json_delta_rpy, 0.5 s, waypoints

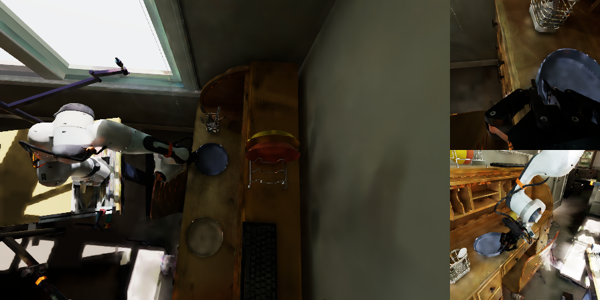R 597 38 31, 44 50 -74, 88 -42 24, 14. Camera 739 -320 1270, 3 28 -96, 99 -13 0

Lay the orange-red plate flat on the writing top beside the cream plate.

{"arm": {"position": {"x": -19.7, "y": -27.2, "z": 52.5}, "rotation": {"roll": 0.8, "pitch": 0.4, "yaw": -0.4}, "grip": 0.35}}
